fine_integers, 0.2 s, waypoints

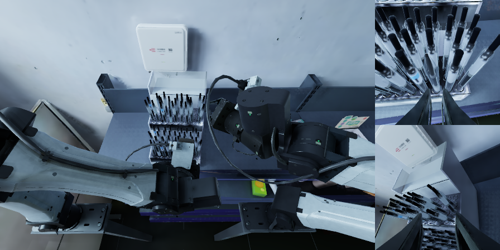R 228 -115 256, 85 38 -37, 11 -80 -59, 39. L 157 -30 100, 84 -11 -53, -11 -99 2, 16. Camera -78 -39 576, 61 0 -79, -1 -100 0
22807,-11530,25647,-21838,2815,-12711,3932,15739,-3048,10041,26869,-1428,14822,1562

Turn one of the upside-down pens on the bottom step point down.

22806,-11524,25655,-21836,2813,-12710,4034,16619,-2006,8945,27256,-1986,14923,1556
